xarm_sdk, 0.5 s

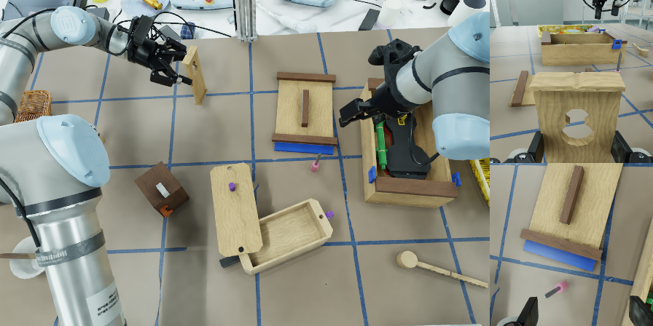R 551 -244 190, 17 27 -95, 16 -96 -24, 84. L 765 153 138, -23 -90 -37, -97 25 1, 64. Camera 174 -3 817, 41 3 -91, -3 -100 -4
right.set_servo_cartesian([550.6, -244.1, 190.0, -165.8, -11.7, 6.8])
right.set_gripper_position(818)
left.set_servo_cartesian([764.9, 153.3, 138.0, 179.1, -68.0, -103.6])
left.set_gripper_position(624)

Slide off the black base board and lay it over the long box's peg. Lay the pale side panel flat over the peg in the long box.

right.set_servo_cartesian([438.4, -85.7, 313.3, -151.5, -22.5, 15.6])
right.set_gripper_position(814)
left.set_servo_cartesian([765.1, 153.4, 138.3, 179.1, -68.0, -103.6])
left.set_gripper_position(230)
